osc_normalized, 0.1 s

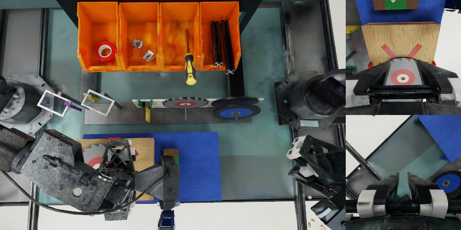R -211 -283 241, -20 17 -96, 65 76 0, 17. L -205 98 185, 0 1 -100, -100 -1 0, 50. Camera -147 -6 682, 16 -2 -99, -2 -100 2

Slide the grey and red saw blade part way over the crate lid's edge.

[0.000, 0.000, 0.000, 0.000, 0.000, 0.000, 0.43, 0.001, 0.002, -0.002, 0.000, 0.000, 0.000, -0.66]
